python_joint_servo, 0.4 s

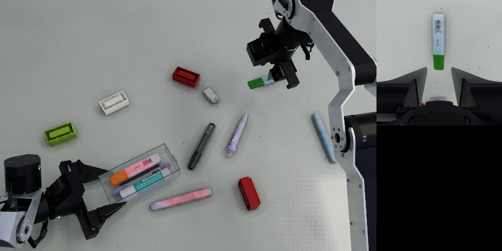R joints 6 144 132 -66 -2 -100, 530 -239 74, 19 6 -98, -95 -26 -20, 40. L joints -7 107 22 36 46 39, 278 123 24, 35 -78 -52, 91 41 0, 72. Camera 31 -16 719, 49 -3 -87, -7 -100 0
right.servo_j([0.096, 2.508, 2.298, -1.155, -0.043, -1.745])
right.gripper.move(0.040)
left.servo_j([-0.129, 1.860, 0.379, 0.628, 0.804, 0.688])
left.gripper.move(0.072)

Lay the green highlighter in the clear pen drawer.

right.servo_j([0.040, 2.635, 2.425, -1.155, -0.056, -1.791])
left.gripper.move(0.063)
